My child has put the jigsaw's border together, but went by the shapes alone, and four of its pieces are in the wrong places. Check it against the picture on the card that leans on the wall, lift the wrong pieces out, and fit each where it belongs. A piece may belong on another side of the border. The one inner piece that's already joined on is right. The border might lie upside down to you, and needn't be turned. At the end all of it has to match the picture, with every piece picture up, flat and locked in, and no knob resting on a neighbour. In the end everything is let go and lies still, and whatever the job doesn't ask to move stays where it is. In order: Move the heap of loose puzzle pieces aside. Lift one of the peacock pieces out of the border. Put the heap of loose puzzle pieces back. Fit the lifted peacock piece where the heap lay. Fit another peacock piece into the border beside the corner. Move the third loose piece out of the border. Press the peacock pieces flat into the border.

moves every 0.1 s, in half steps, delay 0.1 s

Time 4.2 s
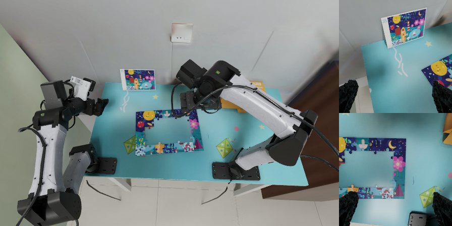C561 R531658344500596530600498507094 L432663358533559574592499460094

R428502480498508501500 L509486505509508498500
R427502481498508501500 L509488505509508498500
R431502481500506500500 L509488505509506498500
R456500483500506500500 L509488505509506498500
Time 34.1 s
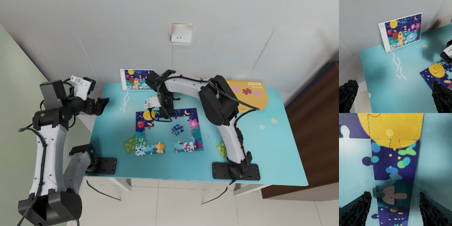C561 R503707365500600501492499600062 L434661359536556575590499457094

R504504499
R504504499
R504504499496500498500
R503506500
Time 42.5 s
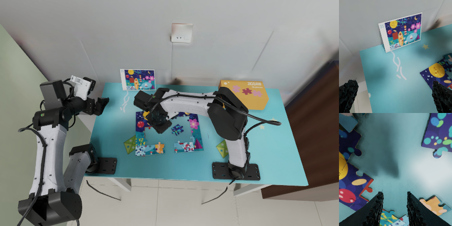C561 R494701341494600503572507431033 L434661359536556575590499457094

R531464536498404494508
R533466532498398494500
R535466528498394491506
R535466528498392491500
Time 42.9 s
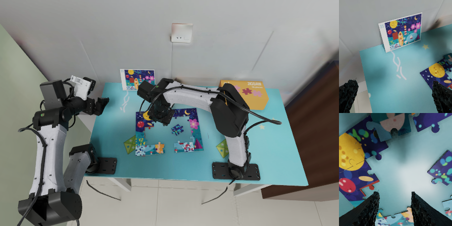C561 R497697347494600502594506467043 L434661359536556575590499457094

R535466528498392491506
R536464530499394493500
R539466530499394493506
R538464531499394493500
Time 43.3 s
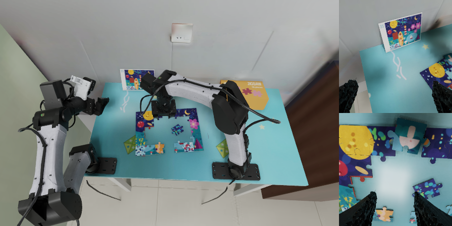C561 R500692351497600500599503516050 L434661359536556575590499457094

R537464534501392494506
R537466534501392494500
R537466534501392494505
R539466536501394494500
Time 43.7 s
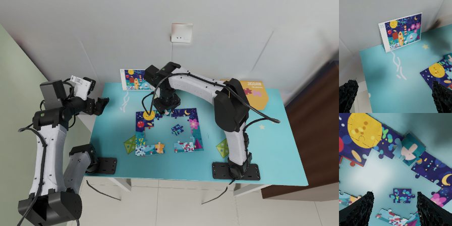C561 R503688356497600499579502561056 L434661359536556575590499457094

R537466537503394495500
R540468537503394495500
R538474541503392495500
R535482544505392496500
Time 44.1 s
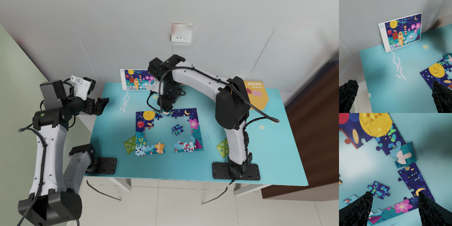C561 R506685361497600499541502591058 L434661359536556575590499457094

R516518533503420495500
R499550521502448496500
R484568515502474496500
R477576516504488499500
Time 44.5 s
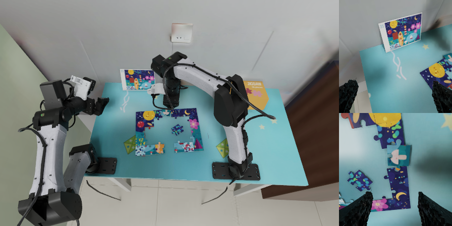C561 R509688365499600498508502600058 L434661359536556575590499457094

R474564515506494501500
R471548515508498504500
R475532517508500504500
R481526515507502502500
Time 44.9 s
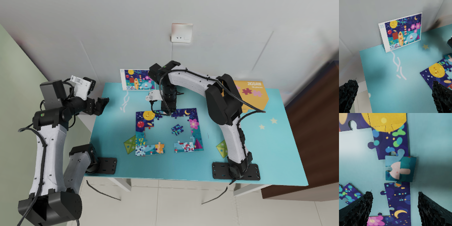C561 R506698366501600498505502600058 L434661359536556575590499457094

R490516513507502502500
R495510509
R499504508
R497500510
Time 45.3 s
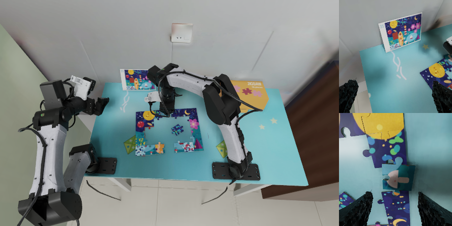C561 R504701366500600499506501600058 L434661359536556575590499457094

R499498508
R499498508
R501498507
R501498507
R501498507
R501498507
R501498507
R499498506
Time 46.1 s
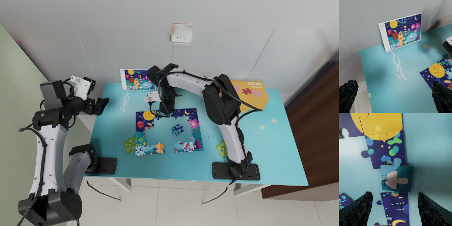C561 R504701367500600499506501600058 L434661359536556575590499457094

R499498506
R500498503
hold
hold
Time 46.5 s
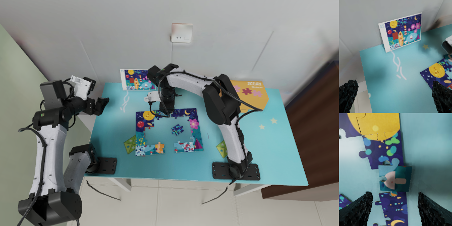C561 R504702367500600500506500600058 L434661359536556575590499457094

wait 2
R496504501
R494510502500504500500
R493516501
R494516499
R494520499500502500500
R494524499
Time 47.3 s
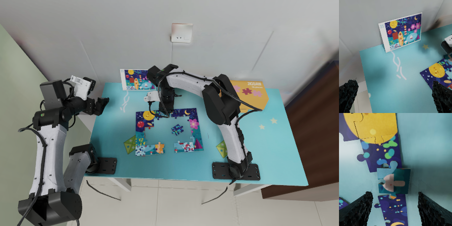C561 R503702367499600501508499600058 L434661359536556575590499457094

R493528501500504500500
R493526501
R494520499
R496514501
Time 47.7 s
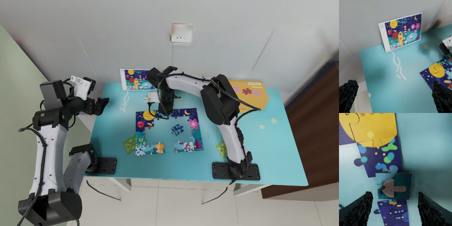C561 R503705367498600502509498600058 L434661359536556575590499457094

R496510501
R497510500
R497510500
R497510500
R499510498
R500510500
R500510500
R499510498
R499510498
R499510498
R499510498
R499510498
R499510498
R500508500
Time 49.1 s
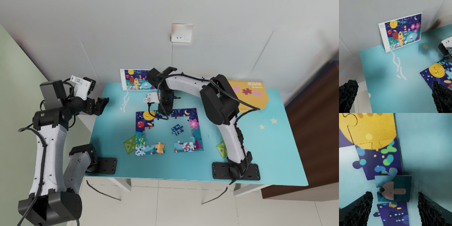C561 R502705367498600502509498600058 L434661359536556575590499457094

R500504500
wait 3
R501500502499500498500
R504502502496500498500
R504504502
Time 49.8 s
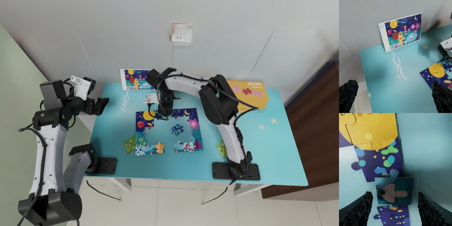C561 R502707367499600501509499600058 L434661359536556575590499457094

R504504502496500498500
R504500502
R504500502498500497500
R504500502
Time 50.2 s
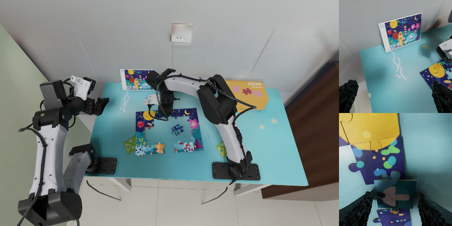C561 R503708367500600500509500600058 L434661359536556575590499457094

R504502502
R503504500
R502508499
R502508499
R502508499
R502508499
R502508499
R502508499
R500506500
R500506500
R502506499
R502506499
R502506499
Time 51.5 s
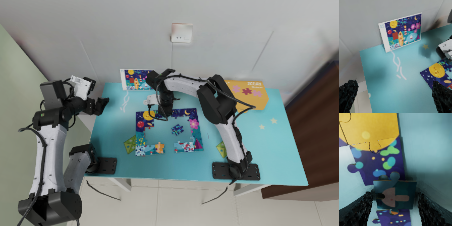C561 R503709367501600500509500600058 L434661359536556575590499457094

R502502499
R500500500500500500500
R500500500500500500473
R500500500500500500473
R502500499500500500485
R502500499500500500488
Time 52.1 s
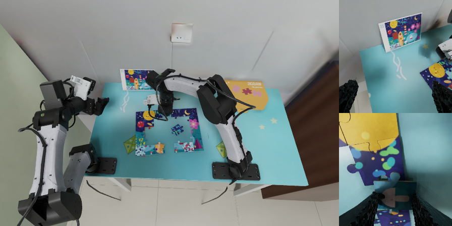C561 R503709367501600500509500600044 L434661359536556575590499457094

R502500499500500500488
R502500499500500500488
R497482502502500503490
R494464505506500508490
R491440507511500511490
R489416511516500518490
R488406504514522514490
R489400499513544513490
R492406483506570508490
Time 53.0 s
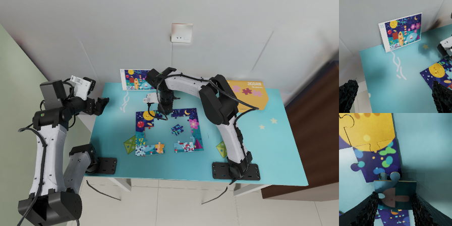C561 R502705368498600503514497599044 L434661359536556575590499457094

R496410470501586504490
R502412460498598504490
R505412455498604504490
R508412453497608505490
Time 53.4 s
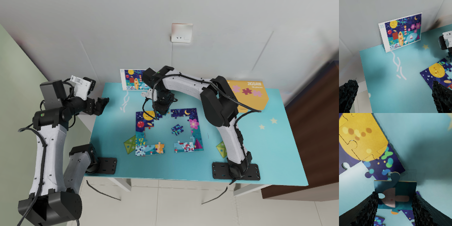C561 R500700364500600502550498586044 L434661359536556575590499457094

R507412451498608507490
R506414449496610508490
R503416446497610510490
R504422443496610511490
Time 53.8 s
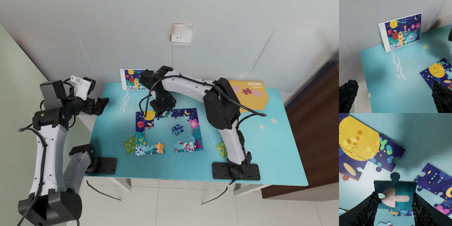C561 R500695358502600501586498550044 L434661359536556575590499457094

R504430438494610512490
R508438433493610513490
R508444433493610513490
R504450433495610517490
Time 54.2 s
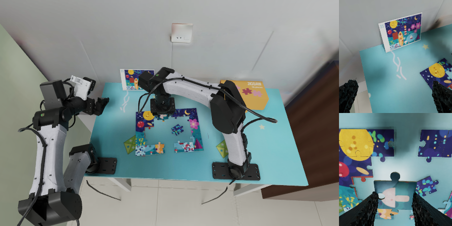C561 R499690350500600500600500501044 L434661359536556575590499457094

R497454438498610520490
R484482454500592520490
R472506471502576519490
R465528484504554518490
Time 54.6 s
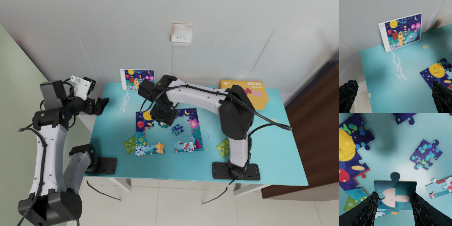C561 R500690341498600500589502455044 L434661359536556575590499457094

R463540491502536516490
R463538496504524515490
R466536499501516512490
R473528498500510510490
